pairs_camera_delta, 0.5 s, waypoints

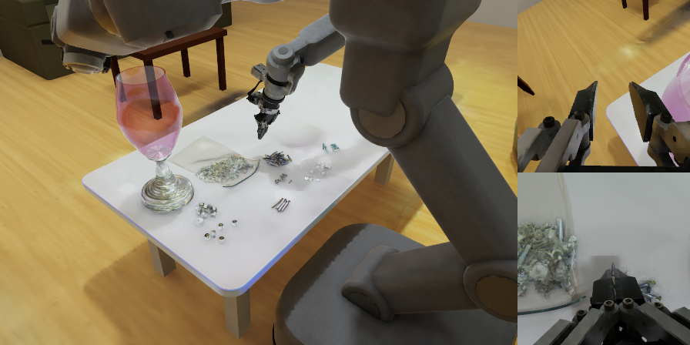R 4 -118 1270, -21 63 75, 67 -46 58, 5. L -397 -238 870, -42 -5 91, 91 5 42, 30. Camera 734, -1 -81 -59

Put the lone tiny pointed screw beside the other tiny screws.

R: position x=+38 y=+58 z=-49 rotation rx=-3.0 ry=-25.5 rz=-21.8 grip=-5 | L: position x=+0 y=+0 z=+0 grip=-1
